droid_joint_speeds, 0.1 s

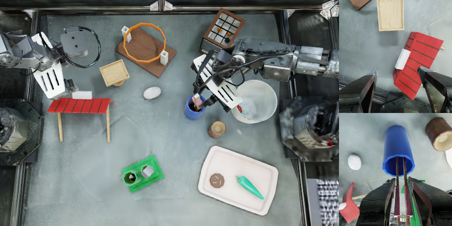R joints -19 -3 25 18 57 118, 61 -102 140, -19 27 -94, -82 -57 0, 16. L joints 26 -27 37 0 65 3, 119 238 181, 10 -24 -97, -92 -38 0, 64. Camera -122 -7 845, 21 -2 -98, -1 -100 2

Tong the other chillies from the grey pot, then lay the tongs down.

[0.01, -0.11, -0.17, -0.03, 0.26, 0.14, 1.00, 0.00, 0.00, 0.00, 0.00, 0.00, 0.00, 0.00]
